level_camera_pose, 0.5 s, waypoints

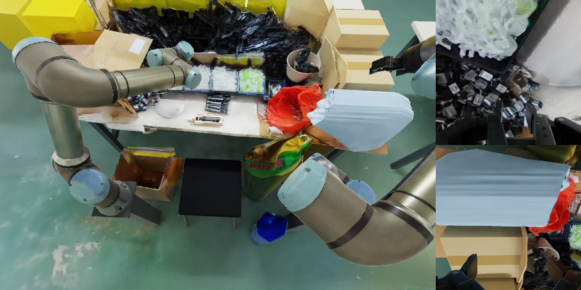R 554 548 542, 0 88 48, -100 -3 4, 88. L -331 873 756, -62 79 0, 35 27 -90, 33. Camera 972, -1 90 44, 100 1 0
R639637386500588548400497504088 L417718439438579500535527410033

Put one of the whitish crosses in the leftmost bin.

L446729428494600500567504425033
